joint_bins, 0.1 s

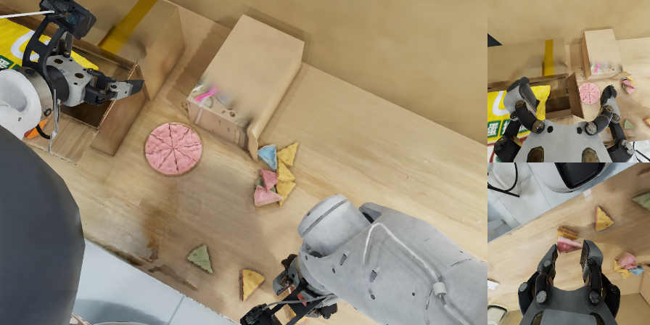R joints 30 -68 -61 -104 -79 -38 -10, 311 -163 70, -18 7 -98, 39 92 -1, 45. L joints 88 -59 -82 -126 63 17 -56, 465 253 215, 82 -10 -56, -12 -99 0, 120. Camera 154 -152 965, 33 18 -93, 48 -88 0

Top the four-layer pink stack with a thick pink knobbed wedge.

129 126 125 127 129 130 128 73 128 128 128 128 128 128 128 255
